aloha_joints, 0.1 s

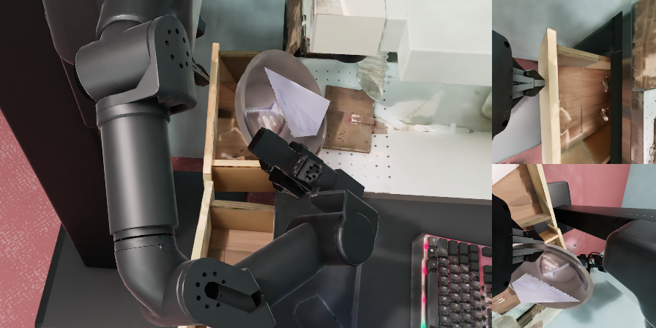R joints -32 -65 62 -111 -7 -41 66, 190 -124 101, -48 63 -61, 48 77 42, 10. L joints 72 27 -13 -110 18 -11 21, 14 245 -117, 62 -1 -78, -1 -100 0, 0. Camera 191 -758 1047, -4 55 -84, 100 7 0
[1.250, 0.471, -0.221, -1.919, 0.306, -0.193, 0.363, 0.00, -0.562, -1.138, 1.087, -1.938, -0.117, -0.710, 1.155, 0.09]

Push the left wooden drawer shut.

[1.177, 0.492, -0.198, -2.007, 0.351, -0.063, 0.376, 0.00, -0.560, -1.266, 1.018, -1.907, 0.038, -0.841, 1.052, 0.00]
